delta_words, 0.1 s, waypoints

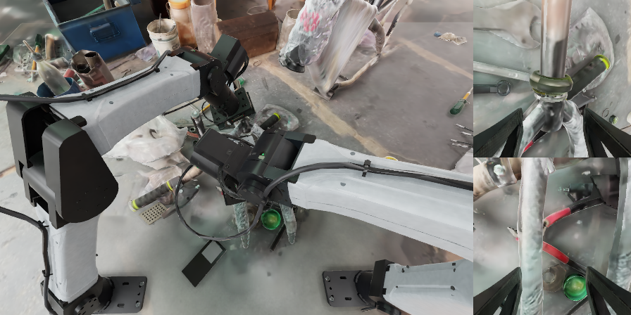R 26 435 168, -2 94 34, 97 -6 24, 66. L 18 440 368, 40 89 24, 88 -44 19, 60. Camera 551, 1 88 48, 100 -1 0

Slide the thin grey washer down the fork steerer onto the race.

R right 10 up 27 away 5 tipaway 4 cw 2 tipleft 4 open 1 L left 9 up 56 away 15 tipaway 8 ccw 2 tipright 3 open 1
